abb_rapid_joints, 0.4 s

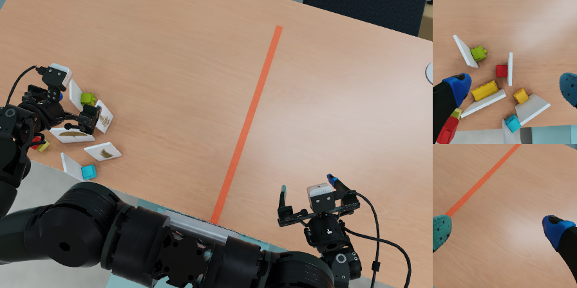R joints -44 32 12 116 18 23 -6, 218 -177 198, 77 41 -48, 52 -85 10, 92. L joints 45 -58 -35 97 -66 -14 43, 236 368 198, 57 -7 -82, -5 -100 5, 92. Camera 21 -35 1050, 25 8 -96, 31 -95 0
T_ROB_R: MoveAbsJ [-43.6,31.6,11.8,115.6,17.6,23.4,-6.1], vmax, fine, tool0;
T_ROB_R: g_MoveTo 92.4;
T_ROB_L: MoveAbsJ [44.8,-58.4,-34.5,96.7,-66.1,-13.9,42.8], vmax, fine, tool0;
T_ROB_L: g_MoveTo 92.4;

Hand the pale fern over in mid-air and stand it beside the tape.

T_ROB_L: MoveAbsJ [33.6,-57.9,-15.1,85.8,-59.9,-15.1,31.2], vmax, fine, tool0;
T_ROB_L: g_MoveTo 85.6;
